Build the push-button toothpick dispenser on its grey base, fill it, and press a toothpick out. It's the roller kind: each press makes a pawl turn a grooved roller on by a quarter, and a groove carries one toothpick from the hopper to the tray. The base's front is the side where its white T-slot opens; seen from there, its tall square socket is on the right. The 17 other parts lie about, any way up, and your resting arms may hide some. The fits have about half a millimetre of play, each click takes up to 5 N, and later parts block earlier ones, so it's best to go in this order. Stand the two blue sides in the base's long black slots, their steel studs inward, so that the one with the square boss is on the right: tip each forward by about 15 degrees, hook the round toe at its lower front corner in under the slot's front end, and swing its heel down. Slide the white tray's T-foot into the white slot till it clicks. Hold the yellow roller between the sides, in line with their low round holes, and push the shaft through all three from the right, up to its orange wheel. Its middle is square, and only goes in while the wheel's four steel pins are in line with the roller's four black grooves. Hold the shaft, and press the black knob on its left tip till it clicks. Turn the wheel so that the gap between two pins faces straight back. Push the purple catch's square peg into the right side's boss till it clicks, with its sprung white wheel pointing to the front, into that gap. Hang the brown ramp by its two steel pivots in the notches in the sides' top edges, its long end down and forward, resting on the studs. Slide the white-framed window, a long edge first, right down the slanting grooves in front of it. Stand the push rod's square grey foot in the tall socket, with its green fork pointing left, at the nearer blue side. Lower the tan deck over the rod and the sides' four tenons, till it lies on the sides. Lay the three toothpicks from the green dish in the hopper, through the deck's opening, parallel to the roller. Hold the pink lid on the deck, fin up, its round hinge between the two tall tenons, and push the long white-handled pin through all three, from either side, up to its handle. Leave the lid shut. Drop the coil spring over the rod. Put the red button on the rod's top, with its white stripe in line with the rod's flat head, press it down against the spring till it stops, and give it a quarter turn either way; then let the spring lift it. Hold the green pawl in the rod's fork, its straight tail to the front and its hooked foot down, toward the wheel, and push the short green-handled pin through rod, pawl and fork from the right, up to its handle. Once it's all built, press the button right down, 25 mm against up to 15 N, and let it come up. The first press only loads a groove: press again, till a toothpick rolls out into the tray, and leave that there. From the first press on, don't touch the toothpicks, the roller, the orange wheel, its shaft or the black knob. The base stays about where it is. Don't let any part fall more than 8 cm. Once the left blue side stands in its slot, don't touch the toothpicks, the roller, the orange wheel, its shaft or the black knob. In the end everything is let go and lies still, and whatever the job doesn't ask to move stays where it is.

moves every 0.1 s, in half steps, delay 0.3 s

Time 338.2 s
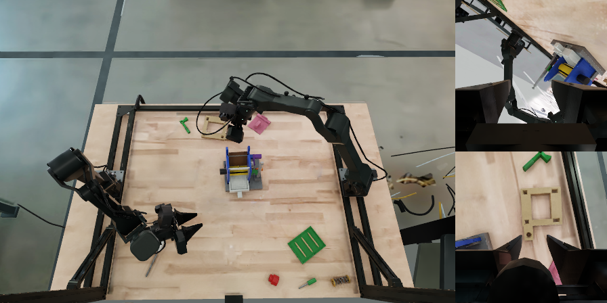C565 R508742385467594506518500598041 L484728291591519537459558571051

hold
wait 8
R498508499
R498512501
R498512501
R498512501
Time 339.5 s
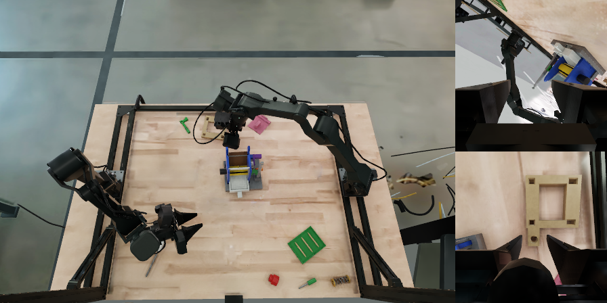C565 R507749383473596504514499599041 L484728291591519537459558571051

R498510501
R498510501
R498510501
R498512499
R498510499
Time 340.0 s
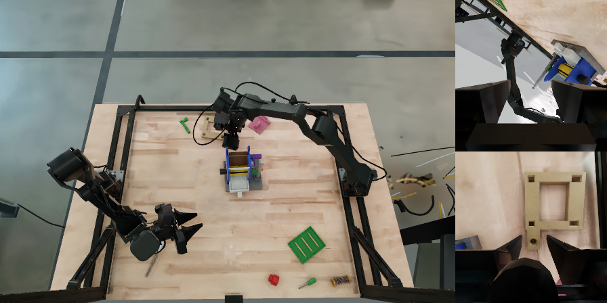C565 R506751383473596505514499599041 L484728291591519537459558571051

R496512499
R498512501
R498510499
R496508499
R496508499
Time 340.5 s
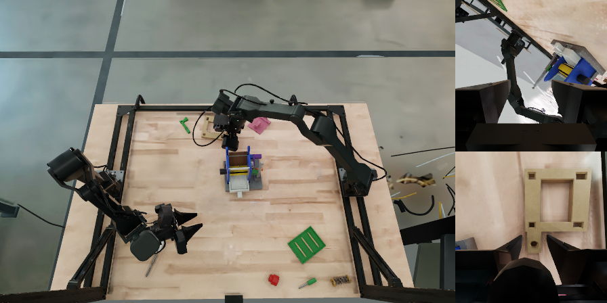C565 R506754383473596504514499599041 L484728291591519537459558571051

R498504499
hold
R499500502500500500460
R499500502500500500460
R500500500500500500471
